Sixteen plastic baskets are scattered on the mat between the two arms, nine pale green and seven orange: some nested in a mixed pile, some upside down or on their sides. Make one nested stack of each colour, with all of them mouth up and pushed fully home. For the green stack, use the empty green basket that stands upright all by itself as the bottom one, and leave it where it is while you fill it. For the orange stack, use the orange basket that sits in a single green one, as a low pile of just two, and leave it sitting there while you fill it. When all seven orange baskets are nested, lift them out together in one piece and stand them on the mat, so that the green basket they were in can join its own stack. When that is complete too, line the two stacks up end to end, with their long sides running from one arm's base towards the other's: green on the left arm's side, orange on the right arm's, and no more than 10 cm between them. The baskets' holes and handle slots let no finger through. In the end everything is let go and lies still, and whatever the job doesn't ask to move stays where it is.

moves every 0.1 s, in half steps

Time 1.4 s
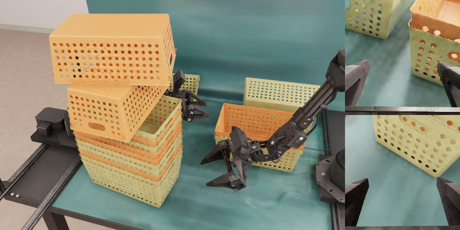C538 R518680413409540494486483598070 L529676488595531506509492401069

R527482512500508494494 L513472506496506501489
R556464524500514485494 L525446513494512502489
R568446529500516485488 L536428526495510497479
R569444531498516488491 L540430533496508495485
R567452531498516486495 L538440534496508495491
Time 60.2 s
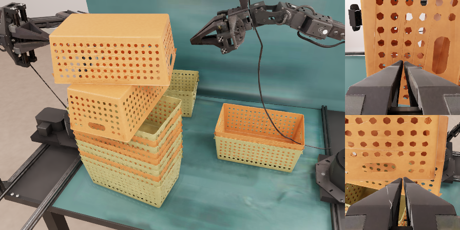C538 R510582431406533510511500599000 L426580432597509476490599499000

R464502474499498503500
R462506472
R462510472498496501500
R465510476
R466510479500496500500
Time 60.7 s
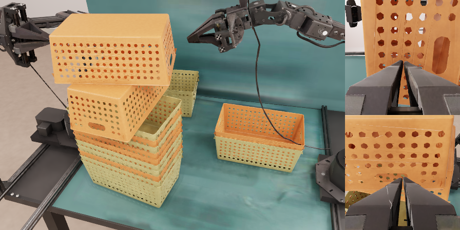C538 R508579427405530509510501599000 L426580432597509476490599499000

R467512477
R466512479500498500500
R467514481
R470516484
R471518488
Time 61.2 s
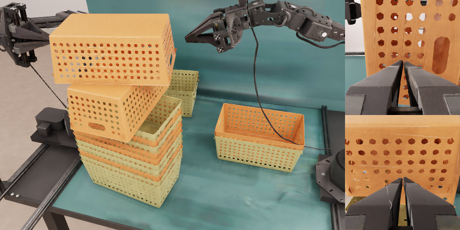C538 R506578425405529509510501600000 L426580432597509476490599499000

R472520492
R474520491
R475520493
R474522491
R481514492
R490508495
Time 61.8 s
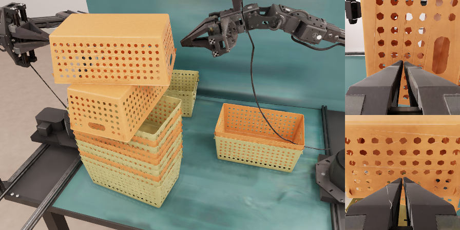C538 R504580424405530508509501600000 L426580432597509476490599499000

R495504497
hold
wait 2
R484500503 L516500499
R468498504 L533498498
R475498502 L529500499
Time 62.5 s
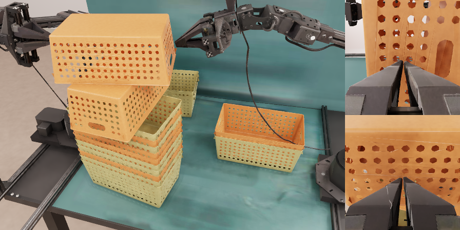C538 R500580424405530508509501600000 L428579432596509475490599498000

R478498505 L529500499
R477500505 L529502499
R482500504 L525502500
R487506506 L520502504503496501500
R492506507 L517500507501496502500
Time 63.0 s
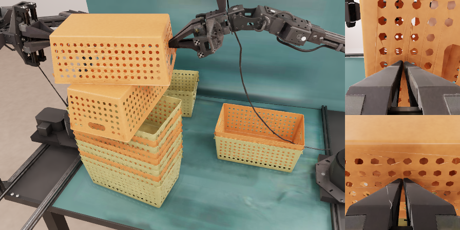C538 R496580424405530508509501600000 L432579432597509475490599498000

R490512507499500498500 L518500509500494500500
R487516506 L523500514501492502500
R483520507 L528498516499488503500
R480526509503500495500 L533496519499488503500
R480526511 L534496521499486503500
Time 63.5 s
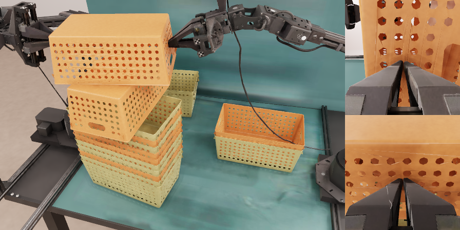C538 R496579423405529507508502600000 L432579431596509475490599499000

R483526512 L534496521498486501500
R481532514502502493500 L534496523496486501500
R483530514503502495500 L534496523496486501500
R483530514503502495500 L534496523498486501500
R483530514 L534496523496484501500
R483530514 L534496523496484501500
R483530514503502495500 L534496523496484501500
R483530514503502495500 L534496523496484501500
R481530514503502495500 L534496523496486501500
R483530514 L534494523496484501500
R483514512 L535478524496484501500
R483498514501502497500 L536462526496482501500
R480488515502502499500 L535446524496482501500
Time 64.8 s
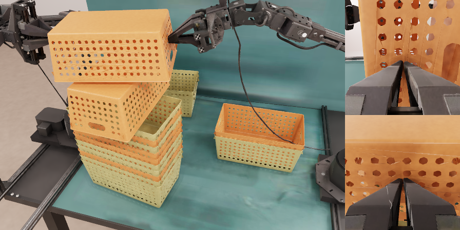C538 R496576423404528506507502600000 L432577431596510474490599500000

R478484516 L532440521496482501500
R487486519497502497500 L543436524489480504500
R498488521489502497500 L553434529480476504500
R495506525492504496500 L551452528482478504500
R490522528496506495500 L544472526490480501500
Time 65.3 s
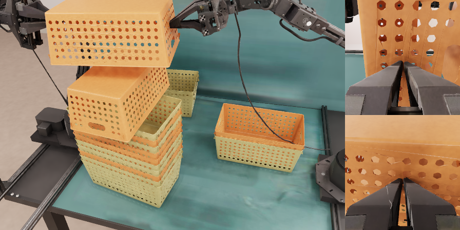C538 R497567421403525503505507600000 L434567432597511477488599495000

R486528534500506494500 L539484523494484500500
R484534535500506494500 L536486522494484500500
R484532535500506494500 L536486522494484500500
R482534537502508493500 L534486523494484502500
R482534537502508493500 L534486523494484502500
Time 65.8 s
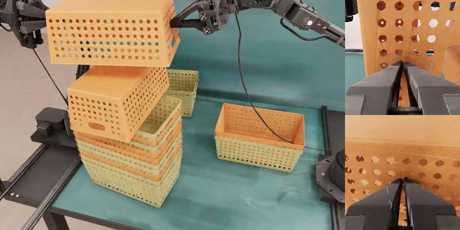C538 R497566420403525502505508600000 L435567432597511478488599494000

R482536537502508493500 L534488523496484499500
R482532537502508493500 L534490523496484499500
R482534537502508493500 L534488523496484499500
R501526542492506494500 L549480528486482502500
R518520545479506494500 L563470532475478506500
R531518551471508495500 L575464539465476509500
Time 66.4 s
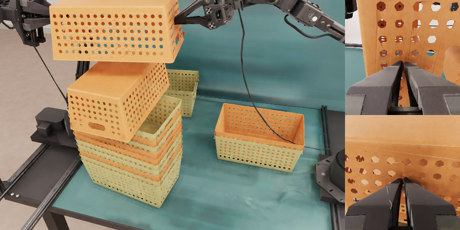C538 R501564421403524500504516599000 L438565433598511481487598487000

R536522554468508493500 L578466540463478510500
R537526549466506492500 L577470543461478510500
R535530545466504492500 L577474543461480510500
R534532540464504493500 L574478541461480510500
R534530535462504493500 L575478543463480510500
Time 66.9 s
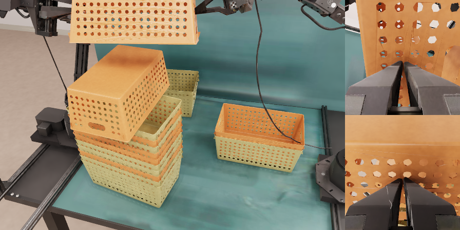C538 R512562428403524496506540592000 L449561436598514486482591462000

R534530529460502494500 L577482543464480512500
R538530526460500494500 L577484545462480512500
R535534524458500494500 L577486545462480512500
R536534526458500494500 L574488541461480510500
R535534524458500494500 L573494540463480510500
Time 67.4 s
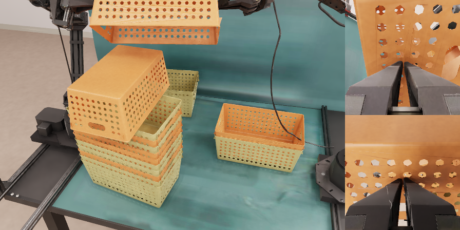C538 R525561432403520490505564576000 L462561440597521489477576439000

R536532526456500495500 L573496538464482512500
R536532526456500495500 L574498535464482512500
R536532528454500494500 L575500533464484512500
R538534528454500494500 L575506531462484512500
R538534532453500496500 L577508530462484512500
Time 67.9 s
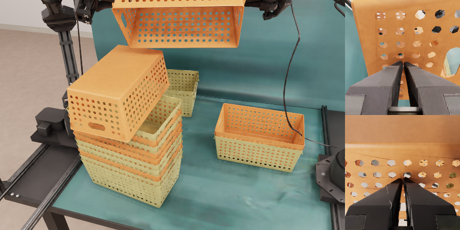C538 R538560435402515484504585553000 L474563445595529489474553419000

R540536533451500497500 L579512529461484515500
R542536533449500497500 L580516527461486515500
R544534532449500499500 L581520524461486515500
R544536534449500499500 L583526522461488515500
R544538534449500497500 L581532518459490515500
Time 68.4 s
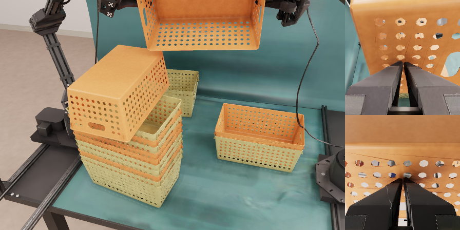C538 R550562440402507482503598520000 L487566451592537485476521405000

R546542533451498497500 L582538520459492517500
R544548534451498497500 L580548521459492517500
R546548533451498499500 L578556521462494518500
R543552535451500499500 L575564518462496518500
R543554535453498498500 L574564521461496517500
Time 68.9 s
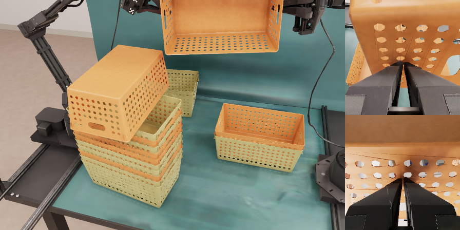C538 R562569446402501482504599487000 L499575455587542476479488403000

R541554531455498498500 L572564521463496514500
R541556531456498499500 L571564524463496514500
R538558528458498499500 L569562526463498514500
R536560528458496499500 L568560529462496512500
R536560526458494499500 L567558531461494510500
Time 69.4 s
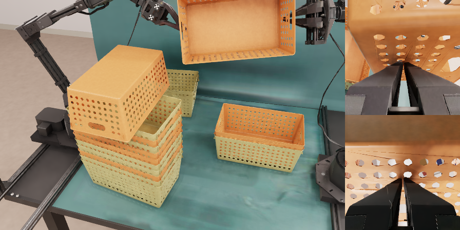C538 R572579453401498484505591459000 L509587457582544463481459411000

R533562525458494499500 L565554532461494508500
R531564526458494499500 L563554534460494506500
R530564522460494498500 L562552535460492506500
R529566518460492498500 L563550539460490506500
R528568516460492498500 L561548541459490505500
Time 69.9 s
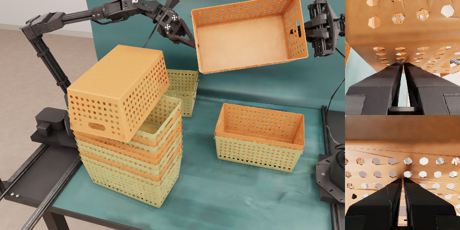C538 R581591460401496486507575434000 L517601457576540449484436425000

R525570511461492498500 L560548542461488502500
R521572508461490496500 L558548544461486502500
R518574505463490495500 L556544543461486502500
R518574503463490495500 L554542544460484500500
R514576498463488495500 L552538544460482500500
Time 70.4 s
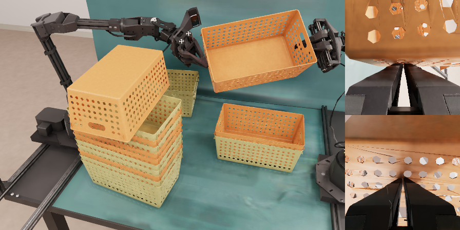C538 R588605465401497487510555417000 L525615456572531438487418444000

R511578496463488495500 L551536549460480500500
R510578493463488497500 L551540549460480500500
R510578491463486497500 L550538551460478498500
R508582485463484495500 L549538556460476498500
R507584483463484495500 L549540556460476498500
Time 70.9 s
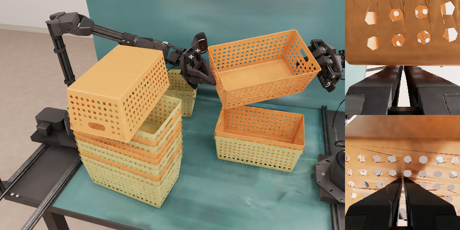C538 R593622468401499486513531406000 L530629453572518432491406466000

R505584482465484496500 L549540556459476496500
R500578479470484499500 L545534555463476495500
R497564476475484500500 L540522554469478495500
R491554473479486500500 L539510555473478494500
R489544472484486501500 L535504556477476493500
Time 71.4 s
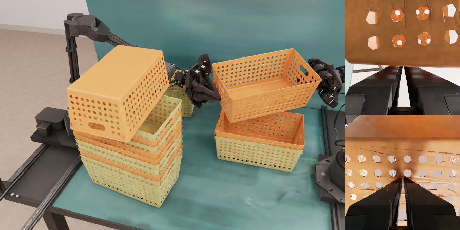C538 R597636469401501483517513402000 L534641451573506432494401484000

R487536473486488502500 L533498559481476493500
R485528473489488504500 L532492561483476493500
R483524474489488504500 L531486566485478492500
R483520474491488505500 L531486566487478494500
R483518472491488505500 L529486564487478494500
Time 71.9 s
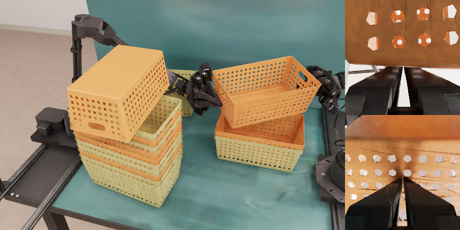C538 R598642469402501482518507402000 L535645450573502432494401491000

R485518471491488505500 L531484566487476494500
R485516471491488505500 L531482566487476492500
R483512474493488504500 L530476568489476491500
R481504474494490506500 L528474569491478492500
R481500473496490506500 L526470569494478494500
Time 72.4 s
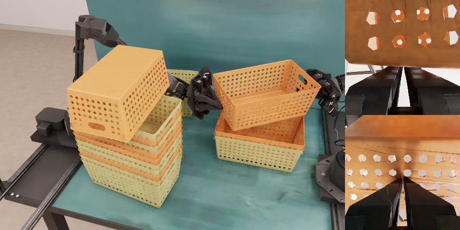C538 R598645469402502481519504402000 L536647450574500433494400494000

R481500473496488506500 L528470569494478494500
R481500473496488506500 L528468569494478494500
R481498473496490506500 L528468569493478492500
R480500471496490506500 L528468569494478494500
R481500473496490506500 L528468569493478492500
R481498473496490508500 L529468571493478492500
R483524472491488505500 L531492570489476493500
R485550471487486504500 L534514567485474492500
R485560471489488504500 L535524569485472492500
R482556470491488505500 L533522571489472491500
R481546468493490504500 L531510572491472492500
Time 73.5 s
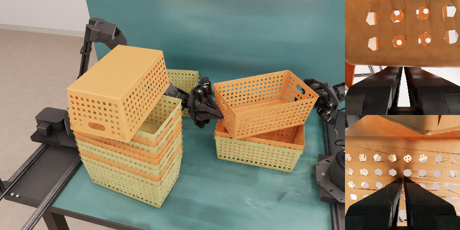C538 R599655469402503480520501402000 L537656449575497434494400497000

R480536471496490506500 L529504572493472492500
R480520469494490506500 L528488575493474492500
R480504469494490506500 L528478575493476492500
R488496475494492506500 L518476557496482493500
R493492479496496506500 L508478539496486495500
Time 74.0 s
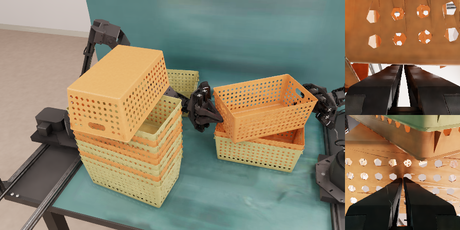C538 R599659469402503480520501402000 L537660449576496435494400498000

R500490485496498506500 L500482525498490494500
R505488490497500505500 L490484509499496496500
R523478495497500505500 L474470504500496494500
R535472499497502505500 L463458497499498492500
R534472500498502507500 L468452498499498490500
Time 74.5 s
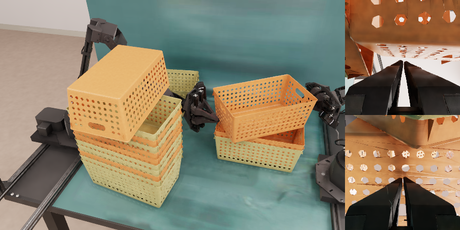C538 R602658469402503479521500402000 L533660450577498437496400499000

R520450496 L480430498499498490500
R508424493 L492402501499498490500
R504436492 L494418500499498492500
R504462494502502506500 L497444499499498490500
R503484495 L500462500499498490500
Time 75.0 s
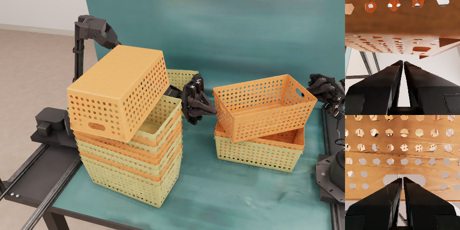C538 R604649469402502479521499402000 L531652450577498437496400498000

R503488495 L500466500497498490500
R503488495 L500466500497498490500
R503490495 L500466500497498490500
R503492495 L500472500499498492500
R501496496 L500482500
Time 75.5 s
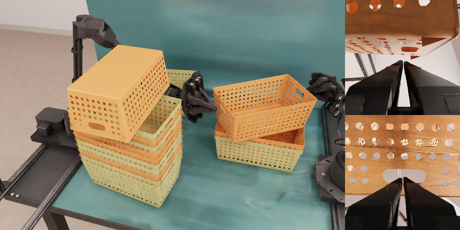C538 R604648469402501480520500402000 L531649450578495437493400499000

R499500496 L500490500
R499500496 L501496502
hold
hold
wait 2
R509488510503500491514 L475490514505508503500
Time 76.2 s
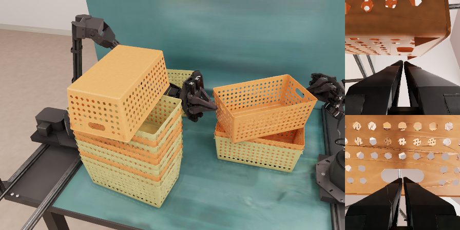C538 R604648469402500480520499402001 L531647450577495437492400498000

R519474521505498482507 L450480528509514503500
R522474524505498482500 L452482534509510503500
R519472526506498479504 L447486538510510505500
R517466528505498475507 L438488535511514507500
R518462530506498473500 L429484540513516508500
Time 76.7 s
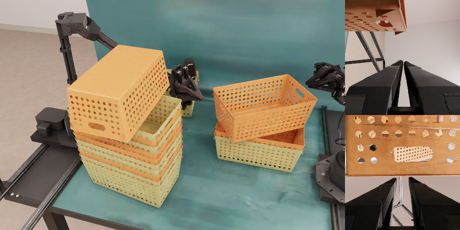C538 R608641473404515479521498402011 L519641456570501429492401491000

R514470523507498481500 L448492533511510507500
R503472522506496479507 L447492532511510507500
R492468521507496475507 L438490528511514509500
R486464521508496472500 L427486536511514509500
R487472517508496479500 L447492532509508508500
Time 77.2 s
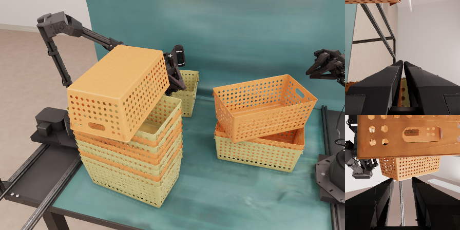C538 R608635476408531477523497403018 L506636463562510422493402482000

R480474515506496479508 L448496527509510510500
R471474515507496477508 L440492528512512511500
R461470517509496474500 L431484535512512511500
R471476514508496481500 L450488528509508510500
R466478513508496481507 L452484526509508510500
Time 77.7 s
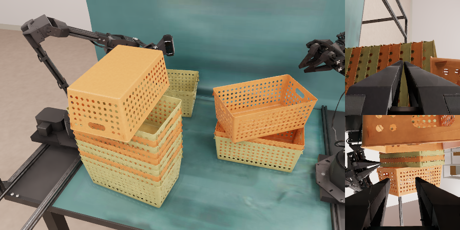C538 R602630478414545476525495403027 L492632467554520418495404473000

R460480513507498477507 L446482528512508511500
R451476511508496472505 L437474533515510508500
R461480508508496479500 L457480529511506507500
R457482510508496481508 L455480525509506510500
R451482509510498478508 L447478525512508511500
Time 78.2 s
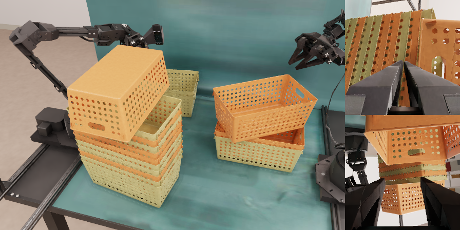C538 R594628479424559475526492404037 L479627472546532417497407463000

R442480508511496475500 L435472527514510510500
R453482504511496482500 L455478525509506510500
R454484506510498480500 L455478518509506510500
R447486506510498478500 L446474515512508511500
R434484504511496475500 L436468516514508512500
